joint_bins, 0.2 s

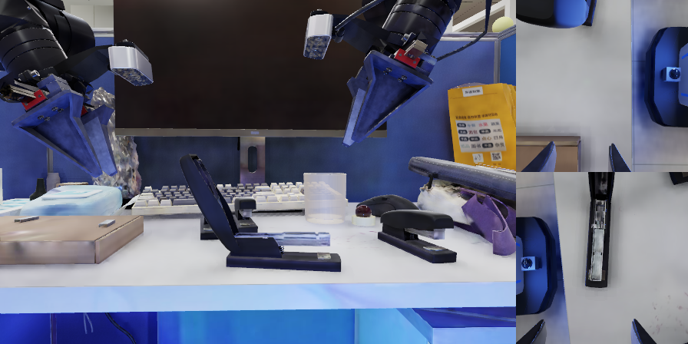R joints 18 101 87 -62 -26 -64, 332 -107 144, 2 48 -88, 100 -7 -1, 55. L joints -10 99 78 -60 28 76, 325 164 109, 1 -51 -86, -100 -3 0, 35. Camera -32 -5 117, 100 1 -4, 1 -100 0

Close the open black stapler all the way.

156 150 168 115 145 155 163 168 153 151 100 160 170 128
